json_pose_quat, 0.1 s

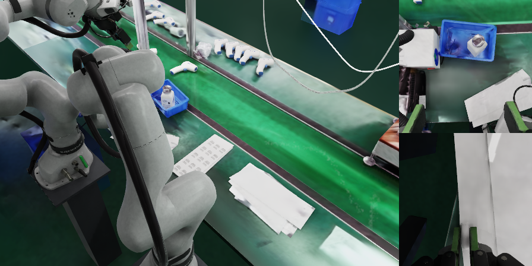R 225 197 17, 0 0 -100, 97 26 0, 9. L 346 351 391, 45 -1 -89, -2 -100 0, 85. Camera -255 -660 1040, 50 50 -71, 71 -71 1
{"right": {"position": [0.225, 0.197, 0.017], "rotation": [0.001, -0.609, -0.793, 0.001], "gripper": 0.009}, "left": {"position": [0.346, 0.351, 0.391], "rotation": [0.005, 0.973, -0.012, 0.231], "gripper": 0.085}}

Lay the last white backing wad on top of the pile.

{"right": {"position": [0.226, 0.195, 0.028], "rotation": [-0.003, -0.607, -0.794, 0.003], "gripper": 0.000}, "left": {"gripper": 0.086}}
